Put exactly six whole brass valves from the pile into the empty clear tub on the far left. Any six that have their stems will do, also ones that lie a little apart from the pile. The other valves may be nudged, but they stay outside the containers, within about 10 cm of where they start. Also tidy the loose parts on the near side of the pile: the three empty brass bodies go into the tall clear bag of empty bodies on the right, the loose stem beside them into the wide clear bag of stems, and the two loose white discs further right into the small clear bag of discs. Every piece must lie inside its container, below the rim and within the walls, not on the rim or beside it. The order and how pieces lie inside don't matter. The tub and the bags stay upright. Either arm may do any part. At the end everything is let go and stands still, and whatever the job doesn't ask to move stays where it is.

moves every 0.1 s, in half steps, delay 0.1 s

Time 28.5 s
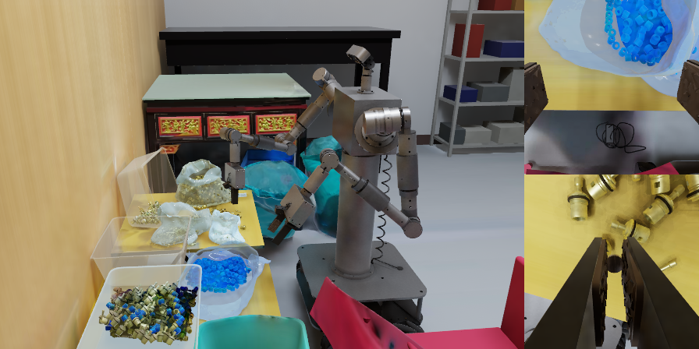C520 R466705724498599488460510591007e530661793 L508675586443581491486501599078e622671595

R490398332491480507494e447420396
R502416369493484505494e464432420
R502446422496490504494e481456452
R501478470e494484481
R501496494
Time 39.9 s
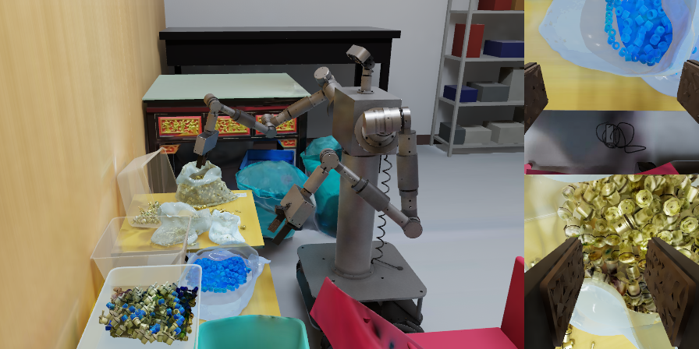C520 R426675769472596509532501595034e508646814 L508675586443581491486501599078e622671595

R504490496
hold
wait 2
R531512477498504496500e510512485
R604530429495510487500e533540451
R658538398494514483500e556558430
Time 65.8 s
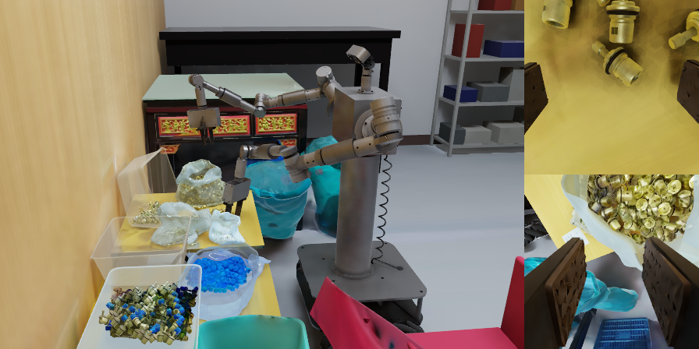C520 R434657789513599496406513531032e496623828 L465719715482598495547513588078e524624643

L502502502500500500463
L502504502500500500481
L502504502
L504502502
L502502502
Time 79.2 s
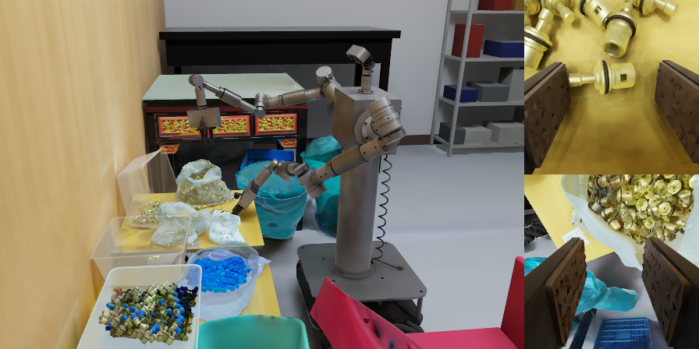C520 R434657789513599496406513531032e496623828 L465723732441581505510501599050e536641643

L500500500500500500460e490490497
L500498498500500500465
L500502498500500500465
L498502498500500500465
L508490499
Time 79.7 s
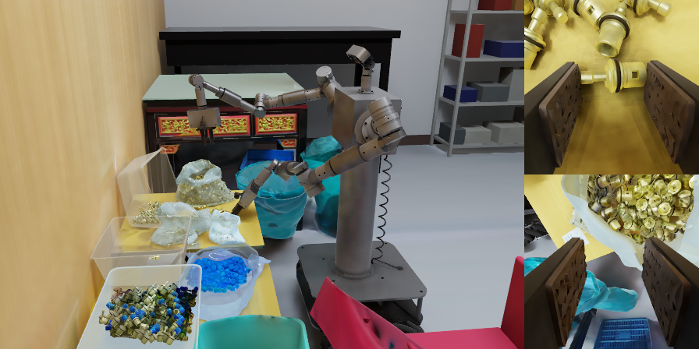C520 R434657789513599496406513531032e496623828 L465723733441581506510500599036e535640643

L514480498
L515478496
L508488499
hold
hold
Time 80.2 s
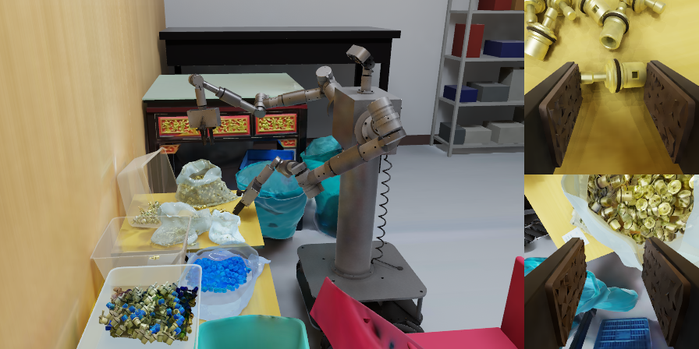C520 R434657789513599496406513531032e496623828 L468720732442581506511500599036e532638640

hold
L482478480498498498490e478482484
L443430434495494493490e435442451
L422386403491494493490e411406428
L442400421493496493490e432416440
L470452465e471460473
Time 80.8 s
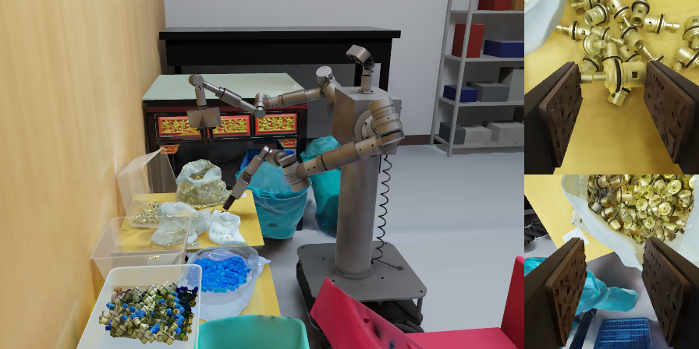C520 R434657789513599496406513531032e496623828 L456706717446584499506505600036e522628632

L494488495
hold
hold
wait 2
L482496482498498500490e495494491
L439484435494494497490e481472474
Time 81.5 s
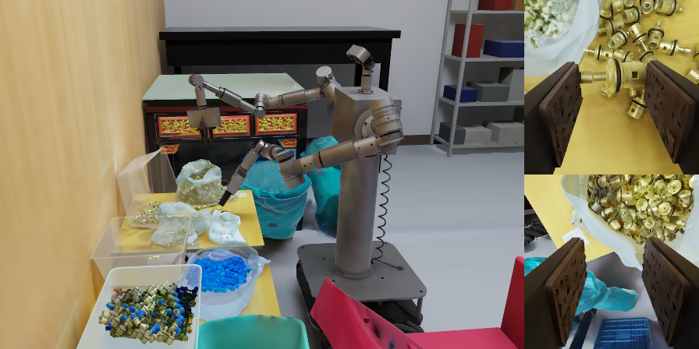C520 R434657789513599496406513531032e496623828 L454702714447585499506505600036e518622628

L390460382491488493490e467444452
L355430336491484493490e461422435
L348400319495482491490e462408424
L357380316501480492490e470404422
L382376343509482495490e482410428
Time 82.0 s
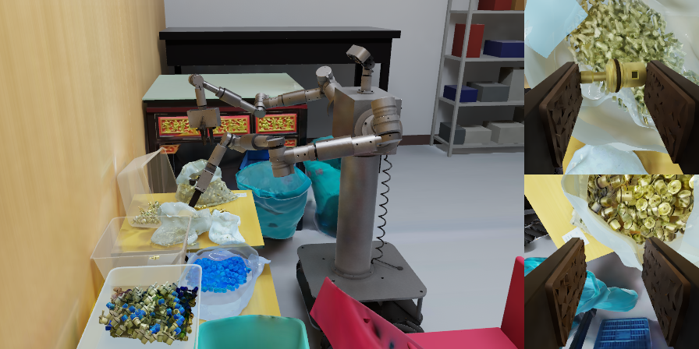C520 R434657789513599496406513531032e496623828 L423686677454588487495512599036e510607615

L411388376510488499490e490426439
L448426424508492501490e496454459
L483470474e499482486
L498494496
hold
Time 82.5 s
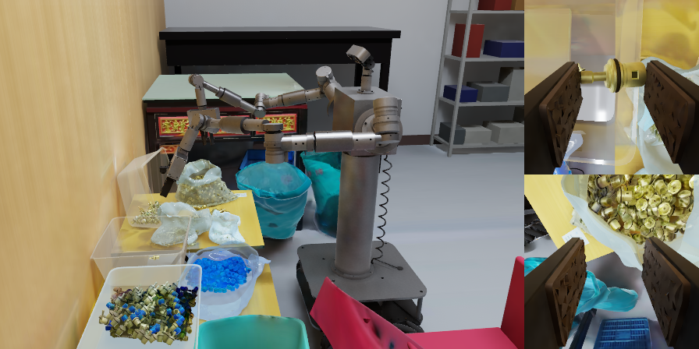C520 R434657789513599496406513531032e496623828 L406666654456589488486506599036e508593603

hold
hold
L489524487502498500490e502514498
L465588448506494501490e507550493
L449662394508490503490e516590484
L456708346508486505490e527614477
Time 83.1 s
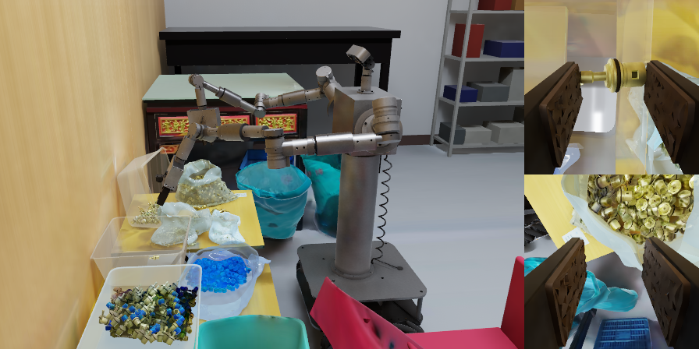C520 R434657789513599496406513531032e496623828 L401678648455589491484502599036e509599602

L480716325503486506490e537616476
L503686335499488506490e538600482
L514620387498492502490e527564489
L511548455e512524497
L502508496
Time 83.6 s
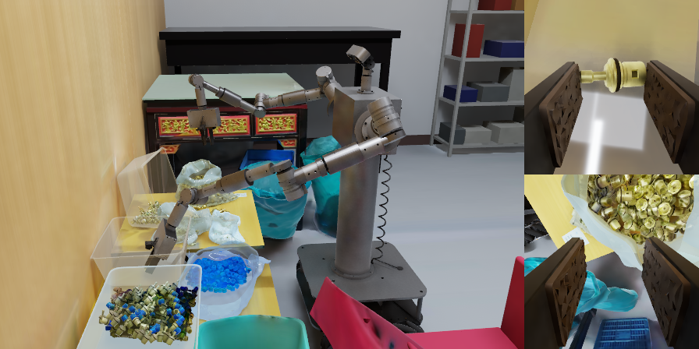C520 R434657789513599496406513531032e496623828 L398720609452587486474501597036e516622598

hold
hold
hold
hold
L500500500500500500516
L500500500500500500516
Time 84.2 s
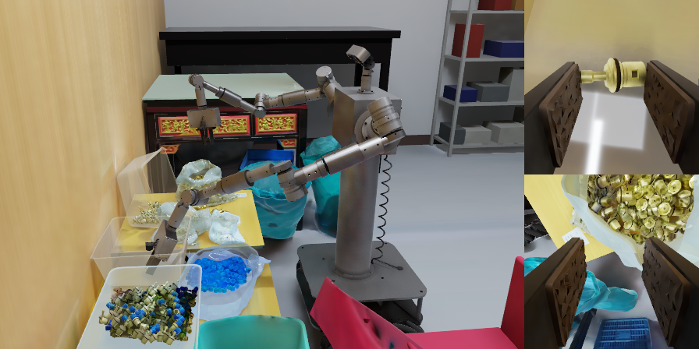C520 R434657789513599496406513531032e496623828 L398721609452587486474501597039e517623598

L500500500500500500510
hold
hold
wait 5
L489452531500506500500e491474493
L470344595498520500500e469418487
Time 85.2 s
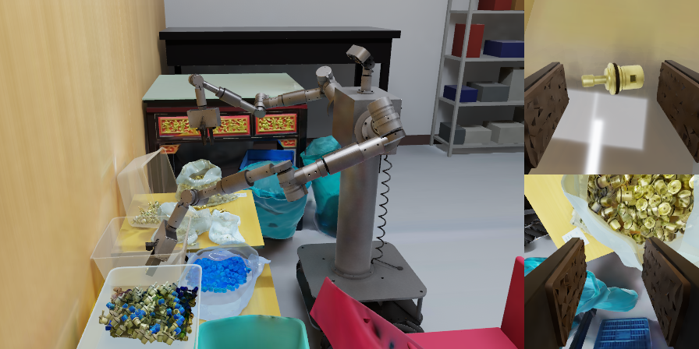C520 R434657789513599496406513531032e496623828 L398720611453587487475501597053e516621598

L470262632494530501500e461376484
L487296605492524503500e473396487
L494404542496510504500e490452495
L497482506
hold
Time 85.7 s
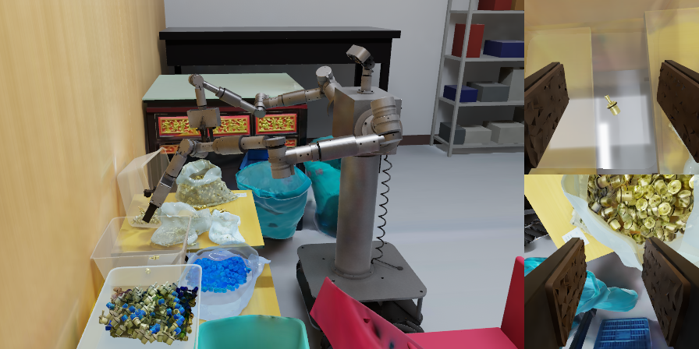C520 R434657789513599496406513531032e496623828 L394681634450586492492504600053e510602596

hold
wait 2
L510506539498510502500e499506506
L535516645495536506500e501520524
L577518762495564513500e503536549
L629508840498582520500e505546563
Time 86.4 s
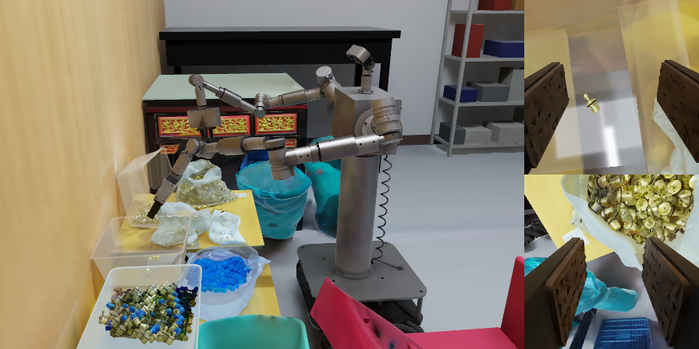C520 R434657789513599496406513531032e496623828 L399683653446584499510508599053e510605599

L590502709501550512500e504528541
L603488688503546512500e506526537
L642468732506558521500e509534547
L627470687509546513500e508526537
L557490572504518502500e504510517
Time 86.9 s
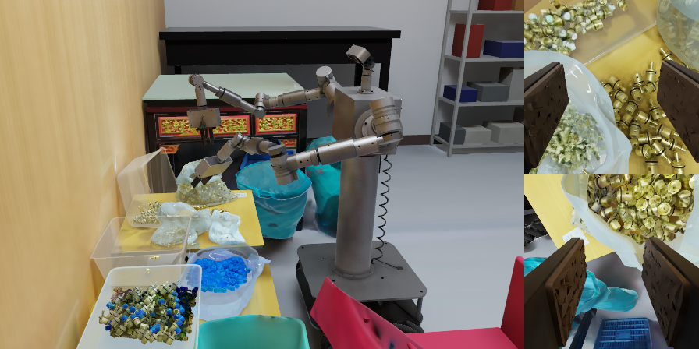C520 R434657789513599496406513531032e496623828 L432680720443575534561511579053e512614611

L505498507
hold
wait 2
L502510502502502502500e504510500
L511540511502504504500e514536503
L526578523502506504500e527566511
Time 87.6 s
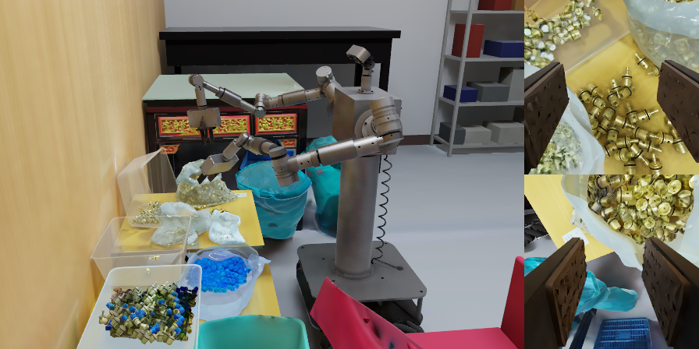C520 R434657789513599496406513531032e496623828 L435680724442573537564512576053e514618613

L545604533504508504500e543588515
L560614539505512507500e553596516
L574614542506514505500e561594515
L576602538504512502500e563584517
L569578535504510502500e553564516
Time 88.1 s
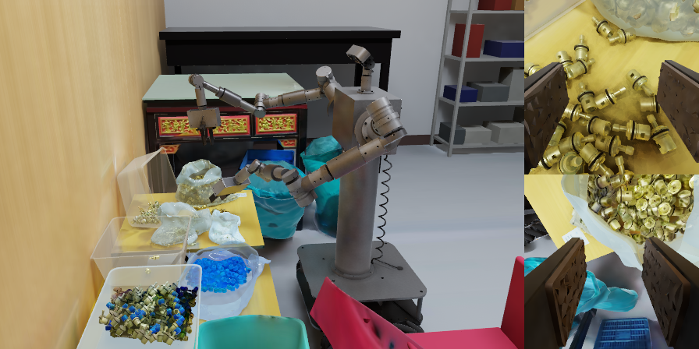C520 R434657789513599496406513531032e496623828 L448707733442568545570513570053e525638616

L544546523502506500500e533536510
L519520508e514514503
L504502502
hold
hold
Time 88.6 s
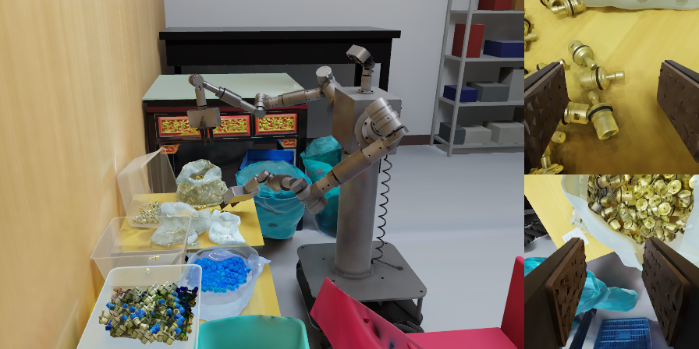C520 R434657789513599496406513531032e496623828 L457716738444567549573512567053e532646618

hold
L492506503504500504500e508508501
L479518506509500509500e517518506
L481524506509502509500e517518506
L494514503e510508503
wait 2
